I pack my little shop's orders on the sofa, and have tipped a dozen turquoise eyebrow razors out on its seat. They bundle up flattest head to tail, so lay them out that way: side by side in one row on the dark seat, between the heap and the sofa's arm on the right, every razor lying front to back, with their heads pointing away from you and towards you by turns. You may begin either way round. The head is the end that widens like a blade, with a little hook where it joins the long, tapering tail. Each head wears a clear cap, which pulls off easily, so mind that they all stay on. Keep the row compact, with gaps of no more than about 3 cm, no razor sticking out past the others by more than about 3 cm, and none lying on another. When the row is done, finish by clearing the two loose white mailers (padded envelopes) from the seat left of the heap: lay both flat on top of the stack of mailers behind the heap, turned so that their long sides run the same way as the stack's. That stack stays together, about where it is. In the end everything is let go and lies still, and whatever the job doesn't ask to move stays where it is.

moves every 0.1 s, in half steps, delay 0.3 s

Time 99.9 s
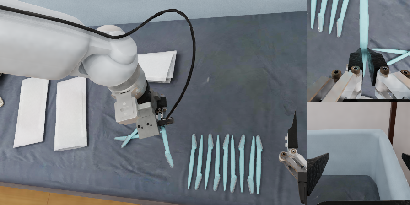C558 R529621304515498599599503485098e500600145 L448687334503600498401503489009e396539318

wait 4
L511512492499512496492
L522522485499526494492
L530550473497534492492e502558498
L534570473497538492492e501582496
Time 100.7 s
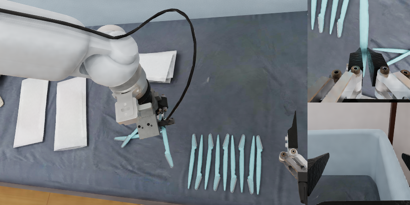C558 R529621304515498599599503485098e500600145 L449687334504600498401504491009e394542318

L529580474497526492492
L522576483499518494492
L512566488500512498492e500574486
L505558491498506500492e489574483
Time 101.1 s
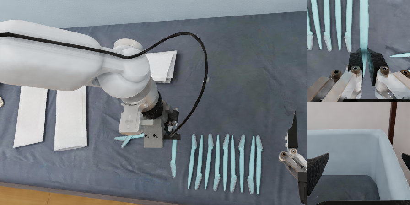C558 R529621304515498599599503485098e500600145 L454698330508600495401509514009e395552318

L505542493
L502530500
L504514499
L503506495e491514495
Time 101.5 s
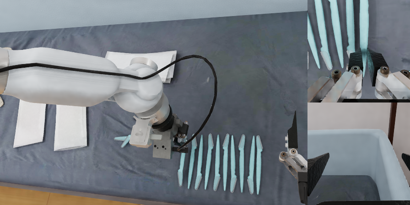C558 R529621304515498599599503485098e500600145 L456710328510599494403511522009e396565315

Le490510497
hold
hold
hold
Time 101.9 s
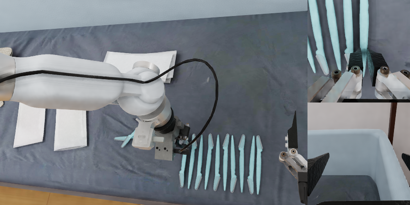C558 R529621304515498599599503485098e500600145 L457713328510599494403511522009e396569314

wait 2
L502498502500500500514
L502498502500500500508
L502500500502500500506
hold
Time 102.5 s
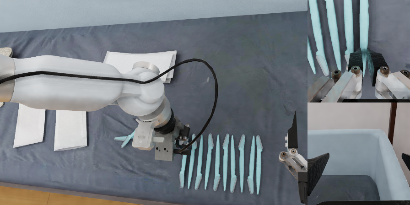C558 R529621304515498599599503485098e500600145 L457713328510599494403511522010e395570314

hold
hold
L496478503500494500500
L493456505498488502500
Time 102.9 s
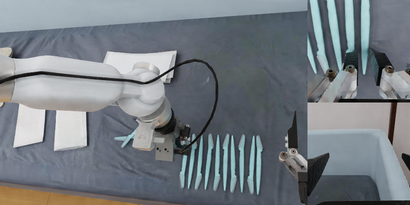C558 R529621304515498599599503485098e500600145 L457713328510599494403511522017e395569314

L488448514498470502500
L484452516498454502500e441496498
L476464516497446505500e436512491
L480474513494442503500
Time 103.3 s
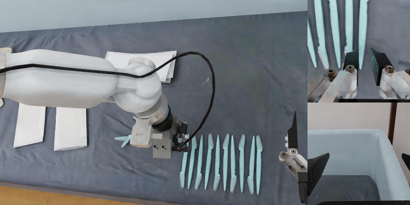C558 R529621304515498599599503485098e500600145 L456709328509599494402510517017e393567315

L478482513496442503500
L476486516497442505500
L474492514497442505500
L476492516499440504500e463522485
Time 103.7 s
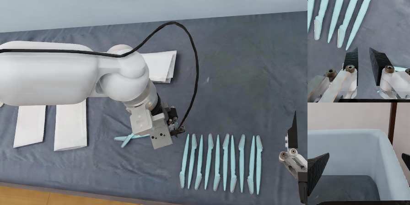C558 R529621304515498599599503485098e500600145 L452701332508600495402507480017e383567314

L472494514497440505500e463526483
L475496512496442503500
L474500516499442504500
L474500518499440504500
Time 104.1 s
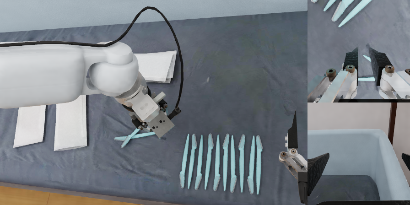C558 R529621304515498599599503485098e500600145 L446699336505600497420503440017e376569313

L474502518498440502500
L473502520498440502500
L470504518499440504500
L472504518501440504500
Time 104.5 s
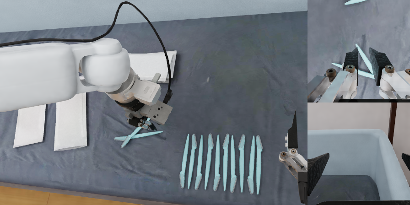C558 R529621304515498599599503485098e500600145 L441698340504600498457499410017e370573310

L470506518501442504500
L454502533503438510500e557398546
L445504540504432512500e551422533
L447506540504430512500e539448521
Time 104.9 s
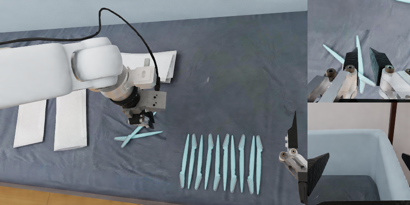C558 R529621304515498599599503485098e500600145 L439699341505600497493497400017e368573309

L453508535503434510500e524472511
L462510528503442508500
L472512518501456504500
L479514509500466502500
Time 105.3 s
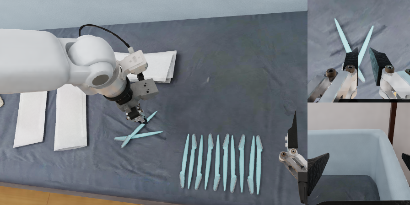C558 R529621304515498599599503485098e500600145 L431700347502600499543498410017e377559315

L484510504500482502500e506498501
L493504497e513490504
L496500503
hold
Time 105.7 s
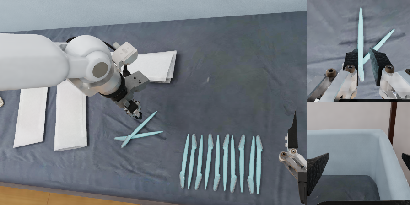C558 R529621304515498599599503485098e500600145 L427702351500600500568500426017e377560315

hold
hold
hold
L491516493500500500506
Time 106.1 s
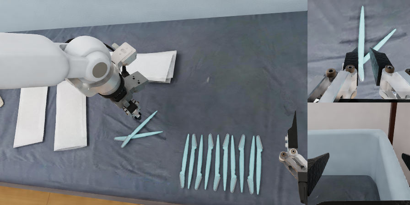C558 R529621304515498599599503485098e500600145 L426702351500600500568500427017e378559315

L484530488500500500506
L482544484e522514501
L484548488e531516502
L489540495
L495532497
L498522498
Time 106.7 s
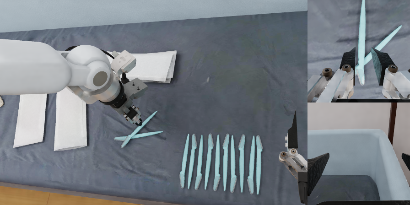C558 R529621304515498599599503485098e500600145 L424708349500600500568500427022e380561315

L500514498e523502503
L500506500e521496503
hold
hold
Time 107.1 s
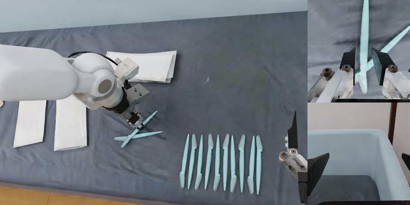C558 R529621304515498599599503485098e500600145 L424714349500600500568500427022e383564315

hold
hold
L500500500500500500478
L500502500500500500478
L500502500500500500487
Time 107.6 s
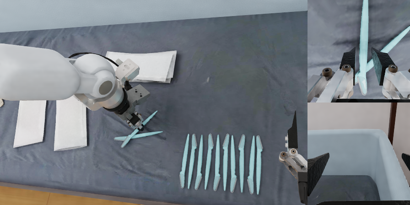C558 R529621304515498599599503485098e500600145 L423714349500600500568500427022e385564315

L500502500500500500490
L501480496500504500490
L503458495500510500490
L509440495500526500490e508434513
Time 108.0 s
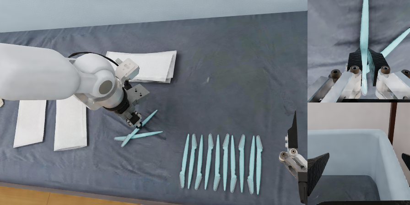C558 R529621304515498599599503485098e500600145 L423714349500600500568500427010e385563316

L513436490498540500490e518426514
L518442485500552500490
L520452485500556498490
L519462479498558500490
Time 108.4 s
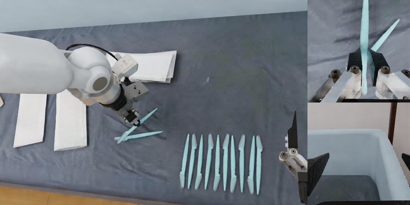C558 R529621304515498599599503485098e500600145 L425706348500600500558500418010e386555317

L520466483500558500490
L522472483500558498490
L519476481500558500490e506478499
L517480481500556500490e498486500
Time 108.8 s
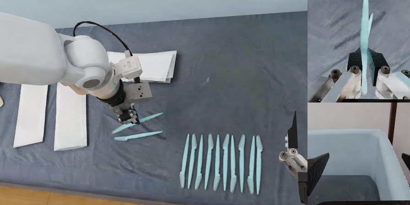C558 R529621304515498599599503485098e500600145 L429697345501600499520499402010e390544318

L525482480499554496490
L522484485500556498490
L521486481500558500490e500492500
L520488483502558500490e486500500
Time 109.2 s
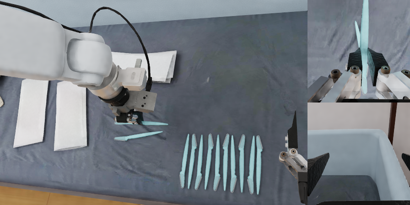C558 R529621304515498599599503485098e500600145 L433693341501600499483499402010e393539318

L525490478499554496490
L523492476497554496490
L522490483500556498490e498500500
L520492485502558500490e486508500
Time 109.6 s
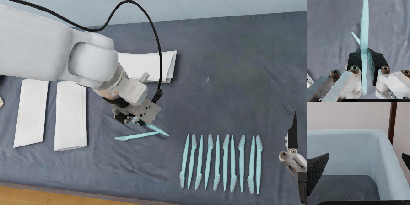C558 R529621304515498599599503485098e500600145 L437689338502600499439501421010e395537318

L525496478499554496490
L523498476499552496490
L520496483502552498490e492508501
L514496488500540498490e476518501
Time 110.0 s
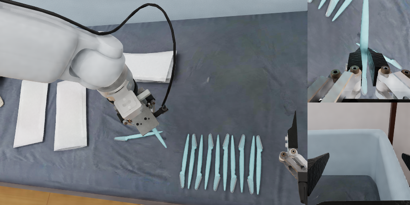C558 R529621304515498599599503485098e500600145 L441688336502600499414501449010e395536318

L516500486497526496490
L507502493500512498490
L503500495e490508501
Le488508500
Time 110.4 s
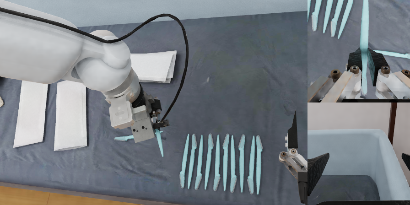C558 R529621304515498599599503485098e500600145 L445687332504600498401503485010e395537318

hold
hold
hold
hold
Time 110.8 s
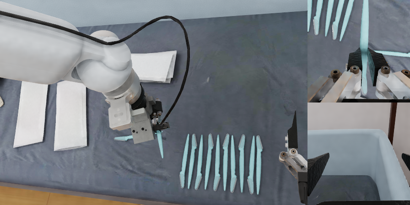C558 R529621304515498599599503485098e500600145 L446687332504600498401504488010e394538318

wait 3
L506512485500514498490
L514524470499526496490
L517550453497534494490e490554501
L519568451497536492490e484578498
L514578460495524493490
L510576474497516494490
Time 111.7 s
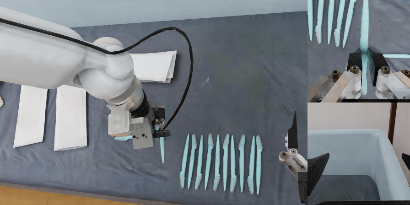C558 R529621304515498599599503485098e500600145 L448691328506600498400506501010e395541318

L505566489500510498490e494572489
L501558492e484572486
L504542497
L502532500
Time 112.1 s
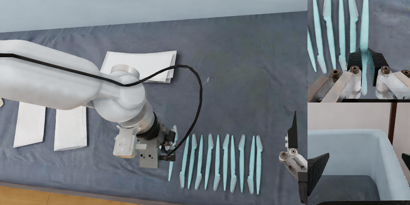C558 R529621304515498599599503485098e500600145 L450703322510599495402511517010e394554318

L503516504
L502504502e489514495
Le488510498
hold
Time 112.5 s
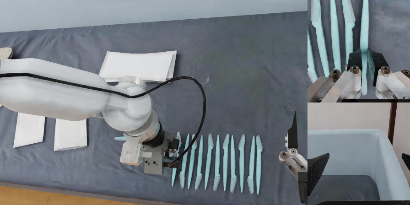C558 R529621304515498599599503485098e500600145 L450713320510599494402511519010e392564316

hold
hold
hold
hold
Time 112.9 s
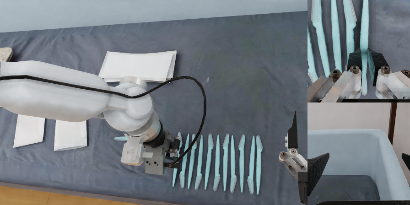C558 R529621304515498599599503485098e500600145 L450713320510599494402511519010e391566315

L500500500500502500514
L500500500500502500507
hold
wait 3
L498480502500502500500
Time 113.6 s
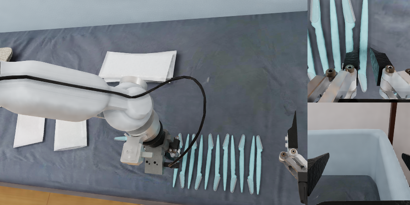C558 R529621304515498599599503485098e500600145 L450713321510599494403511520017e391566315

L496460503502506500500
L482444513504520499500
L466442519504534499500e454456505
L454452529506546501500e452464503
L452464531506552501500
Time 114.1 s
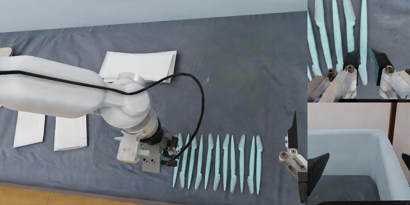C558 R529621304515498599599503485098e500600145 L450708321510599495404511524017e390562316

L452476531506554501500
L446484532507554503500
L444492530505554503500
L444494532505554503500
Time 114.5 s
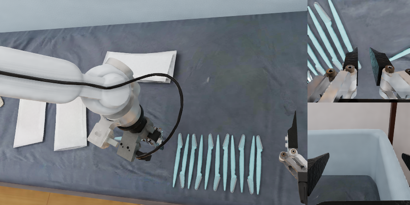C558 R529621304515498599599503485098e500600145 L441700327508600496419508557017e383554317

L443500537507552503500
L445502536507554503500
L446508532505554505500
L448512534503552506500
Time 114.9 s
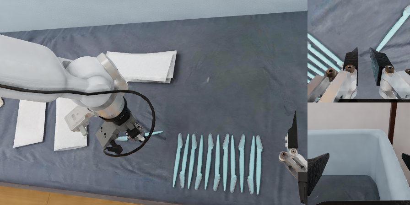C558 R529621304515498599599503485098e500600145 L430699333505600497449505586017e383548318

L460514528503542504500
L467514525503532504500e492512499
L484508512502516502500e486512498
L494504503
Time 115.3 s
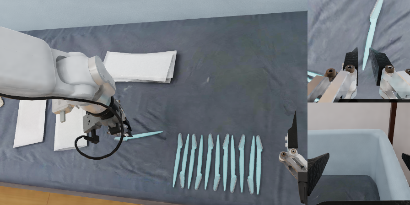C558 R529621304515498599599503485098e500600145 L420701339502600499485501599017e386545318

L500502498
L499502496
L499502496
L499502496
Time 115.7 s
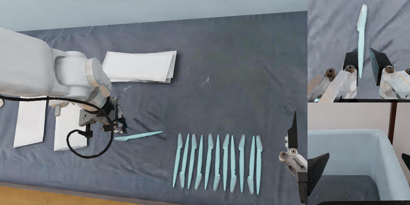C558 R529621304515498599599503485098e500600145 L417702342500600500496500600017e385546318

hold
hold
hold
hold
L512514500500500500506
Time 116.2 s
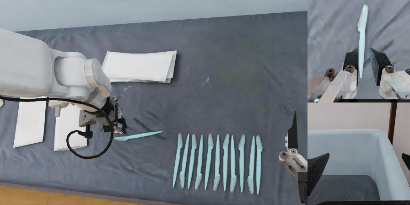C558 R529621304515498599599503485098e500600145 L417702342500600500496500600017e386547318

L520530501500500500506
L523542503
L519546503e503554493
L510540503e493550493
L504532501
L499518504
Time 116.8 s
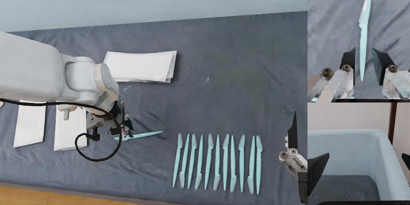C558 R529621304515498599599503485098e500600145 L420708342500600500496500600022e388552318

L501510504
L505504503e492510497
L502502502e490508497
hold
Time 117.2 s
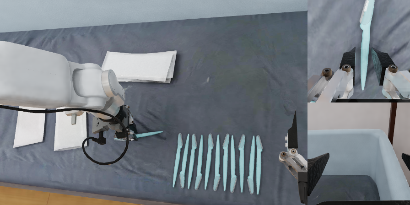C558 R529621304515498599599503485098e500600145 L420714342500600500495500600022e387559317

hold
hold
hold
L502502500500500500477
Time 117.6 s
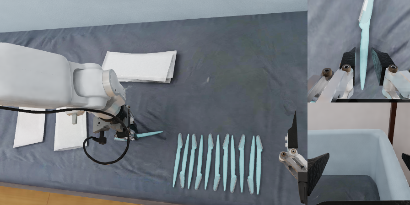C558 R529621304515498599599503485098e500600145 L421714342500600500495500600022e386560316

L502502500500500500477
L500500500500500500487
L500500502500500500490
L502480500500498500490
L504460499500496500490
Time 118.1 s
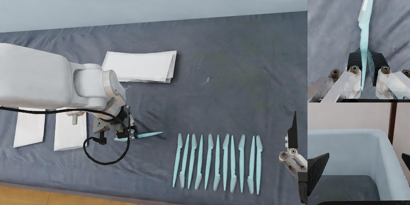C558 R529621304515498599599503485098e500600145 L421714342501600500495500600010e386560316

L512442496500480498490
L519438491500466498490e457464498
L526448482500456498490
L533460477499448496490
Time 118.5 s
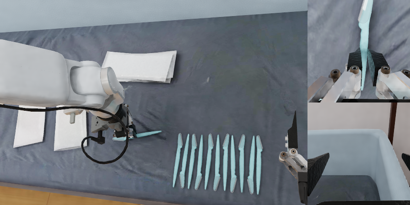C558 R529621304515498599599503485098e500600145 L421710341500600500491500600010e384557317

L534474473499446496490
L532482471497446496490e494496499
L532488467497446496490e507492503
L527488480500448498490
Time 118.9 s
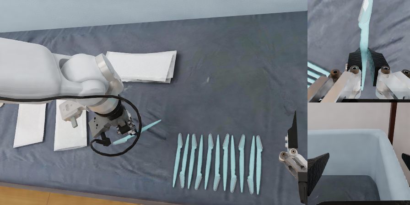C558 R529621304515498599599503485098e500600145 L425701339501600500462500593011e376554316

L531490475498450498490
L529494474498450498490
L525496478497460496490
L518498483498470498490e502504500
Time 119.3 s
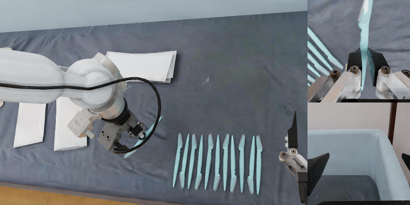C558 R529621304515498599599503485098e500600145 L432698333503600500425502566011e374555315

L509498493500486500490e506496501
L505498495
hold
hold
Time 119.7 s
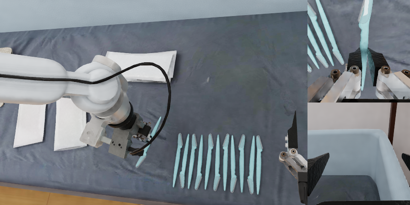C558 R529621304515498599599503485098e500600145 L436698329504600500410504543011e373557315

L500496502
L500496502
hold
hold
hold
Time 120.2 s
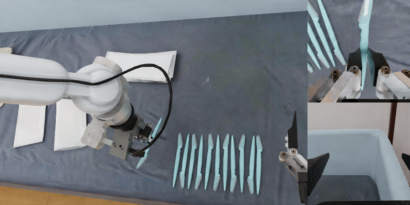C558 R529621304515498599599503485098e500600145 L436698328504600500410504543011e374557315

L511504492499488496490
L522508483497478494490
L530522469495468495490
L535532465497462492490
L530546467497470494490
L519554475495480497490
